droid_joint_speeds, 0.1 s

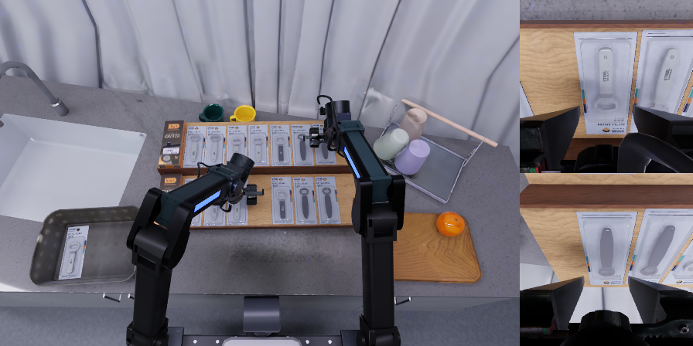R joints 3 142 118 -33 1 4, 599 -204 139, 51 1 -86, -3 100 0, 58. L joints -24 122 79 -31 -6 -25, 405 85 96, 25 0 -97, -2 100 -1, 57. Camera -5 -6 1035, 47 2 -88, 1 -100 -1

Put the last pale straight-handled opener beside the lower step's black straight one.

[-0.07, -0.60, -0.96, 0.27, -0.04, -0.06, 0.33, 0.31, -0.31, -0.50, 0.16, 0.07, 0.28, 0.32]
